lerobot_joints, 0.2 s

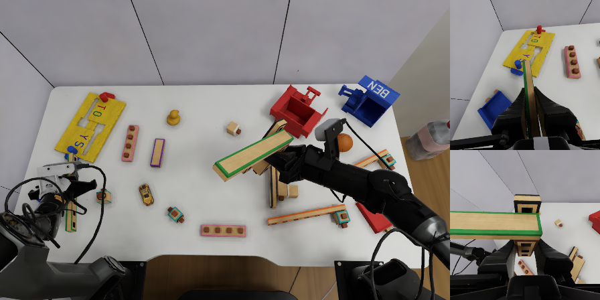R joints 23 65 -34 93 32 -71, 255 -74 277, 50 80 -35, 55 -60 -58, 31. L joints 49 92 -20 53 -35 -19, 272 474 87, 74 19 -65, 19 -98 -7, 15. Camera 12 8 854, 40 3 -92, 0 -100 -4
{"right_j1.pos": 22.7, "right_j2.pos": 65.0, "right_j3.pos": -34.3, "right_j4.pos": 93.3, "right_j5.pos": 32.5, "right_j6.pos": -70.9, "right_grip.pos": 31, "left_j1.pos": 48.9, "left_j2.pos": 92.1, "left_j3.pos": -19.7, "left_j4.pos": 52.5, "left_j5.pos": -34.6, "left_j6.pos": -18.8, "left_grip.pos": 15}

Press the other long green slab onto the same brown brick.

{"right_j1.pos": 22.7, "right_j2.pos": 65.0, "right_j3.pos": -34.3, "right_j4.pos": 93.3, "right_j5.pos": 32.5, "right_j6.pos": -70.9, "right_grip.pos": 0, "left_j1.pos": 57.4, "left_j2.pos": 100.7, "left_j3.pos": -19.8, "left_j4.pos": 63.8, "left_j5.pos": -43.5, "left_j6.pos": -14.3, "left_grip.pos": 0}
